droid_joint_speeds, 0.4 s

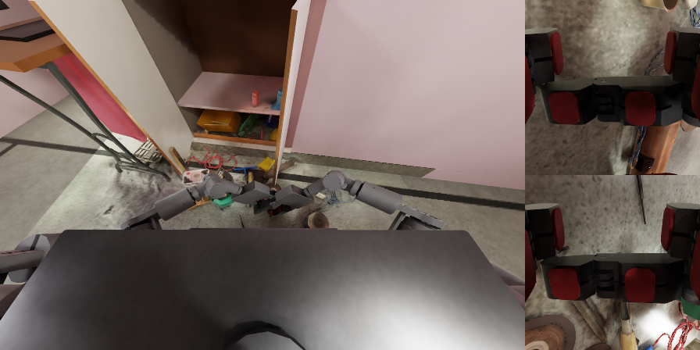R joints 131 -78 21 69 79 -53 33, 418 -5 86, -8 67 -74, -2 74 67, 106. L joints -105 -94 145 -74 -36 51 -47, 476 -89 86, 7 -68 -73, -3 -73 68, 106. Torso joints 10. Base. Camera 139 1 931, 54 0 -84, 0 -100 0

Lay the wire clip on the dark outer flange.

[-0.01, -0.03, 0.00, -0.08, 0.02, 0.02, -0.07, 0.00, 0.02, -0.01, 0.00, 0.03, 0.04, -0.04, -0.01, 0.00, 0.000, 0.000, 0.000, 0.000]
